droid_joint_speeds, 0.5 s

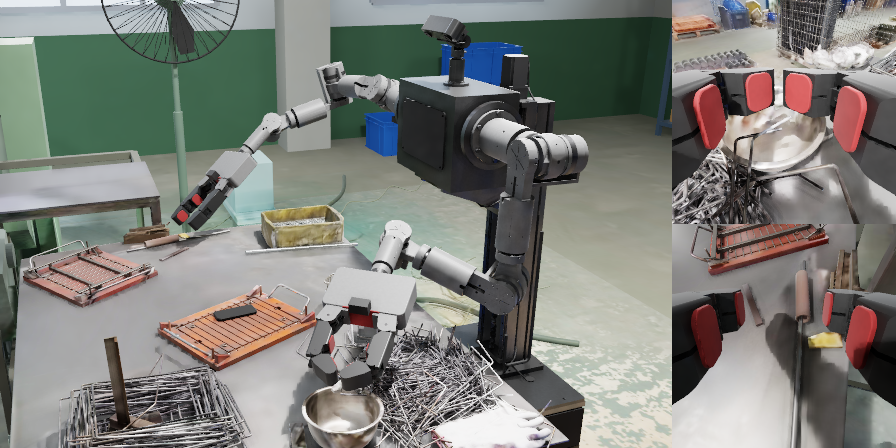R joints -63 7 48 -85 123 29 -38, 649 -535 75, 74 30 -60, 26 -95 -15, 106. L joints -91 -91 137 -107 73 102 -74, 552 584 121, 61 71 -34, 75 -66 -5, 2. Camera 949 1676 859, -32 -88 -34, -94 34 0

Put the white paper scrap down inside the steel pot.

[0.00, 0.00, 0.00, 0.00, 0.00, 0.00, 0.00, 0.00, -0.02, 0.00, -0.03, -0.02, -0.04, 0.02, 0.03, 1.00]
